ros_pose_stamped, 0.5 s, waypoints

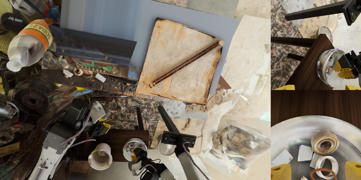R -153 -46 72, -3 74 -67, 98 15 13, 46. L 131 136 267, -16 -73 -66, -43 -55 72, 41. Camera 446 83 907, -21 -8 -97, 18 -98 4
right_pose: {position: {x: -0.1531, y: -0.0464, z: 0.0725}, orientation: {x: -0.575, y: -0.712, z: -0.304, w: 0.266}}
right_gripper: {position: 0.0461}
left_pose: {position: {x: 0.1309, y: 0.1365, z: 0.2671}, orientation: {x: 0.880, y: -0.236, z: 0.017, w: 0.412}}
left_gripper: {position: 0.0406}

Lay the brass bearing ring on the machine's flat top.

right_pose: {position: {x: -0.1451, y: -0.0294, z: 0.0564}, orientation: {x: -0.594, y: -0.680, z: -0.337, w: 0.266}}
right_gripper: {position: 0.0475}
left_pose: {position: {x: 0.2280, y: 0.2592, z: 0.3293}, orientation: {x: 0.923, y: 0.147, z: 0.229, w: 0.270}}
left_gripper: {position: 0.0416}
